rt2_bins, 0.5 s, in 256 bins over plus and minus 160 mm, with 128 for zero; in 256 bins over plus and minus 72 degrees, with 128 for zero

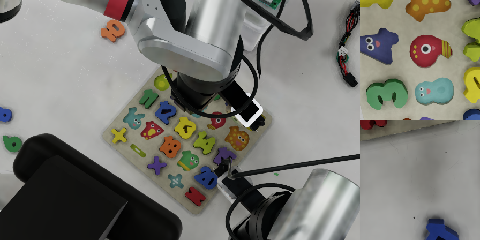R 183 -173 65, -8 5 -100, 94 -31 -9, 46. L 333 26 65, -5 -3 -100, -98 20 4, 42. Camera 148 -45 826, 15 10 -98, 54 -84 0

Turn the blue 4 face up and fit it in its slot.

0 137 119 133 123 121 120 116 128 128 128 128 128 128 132
